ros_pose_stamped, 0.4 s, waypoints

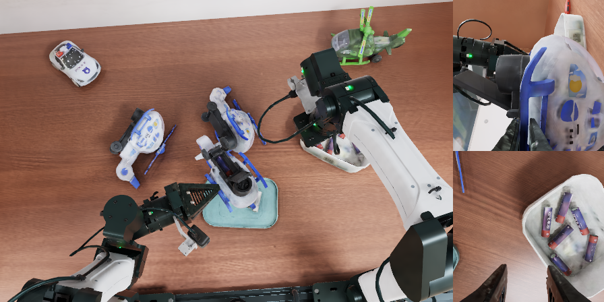R 347 -174 153, 21 -4 -98, 37 -92 11, 28. L 222 49 169, 35 -94 -5, -4 4 -100, 5. Camera 54 33 900, 32 -2 -95, -6 -100 0
right_pose: {position: {x: 0.3466, y: -0.1736, z: 0.1530}, orientation: {x: 0.975, y: 0.195, z: 0.098, w: 0.038}}
right_gripper: {position: 0.0276}
left_pose: {position: {x: 0.2224, y: 0.0493, z: 0.1691}, orientation: {x: -0.136, y: 0.713, z: -0.678, w: 0.113}}
left_gripper: {position: 0.0053}

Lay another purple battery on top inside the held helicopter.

right_pose: {position: {x: 0.3494, y: -0.2910, z: 0.0710}, orientation: {x: 0.976, y: 0.174, z: 0.061, w: 0.111}}
right_gripper: {position: 0.0287}
left_gripper: {position: 0.0000}
